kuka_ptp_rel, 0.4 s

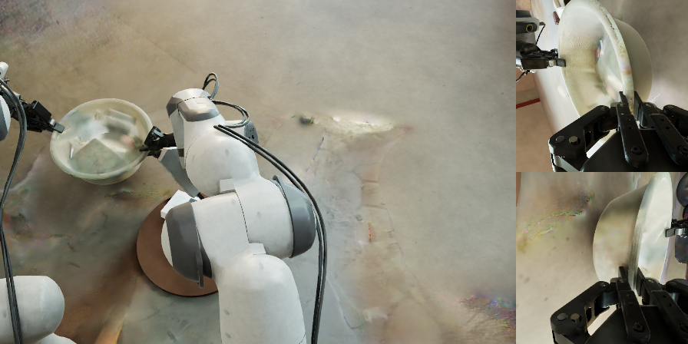R joints 32 45 7 -91 84 139 -35, 539 319 113, -5 85 -52, -1 52 86, 14. L joints 35 44 18 -87 -53 85 60, 503 567 120, 20 -79 -58, -6 58 -81, 12. Camera -73 -260 1145, 53 23 -82, 40 -92 0

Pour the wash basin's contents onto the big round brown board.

R: PTP_REL {A1 -0.02, A2 1.69, A3 0.01, A4 0.84, A5 0.68, A6 -0.06, A7 -1.39}
R: GRIP(0.4)
L: PTP_REL {A1 0.43, A2 1.52, A3 -0.61, A4 0.67, A5 0.01, A6 0.66, A7 0.29}
L: GRIP(0.0)
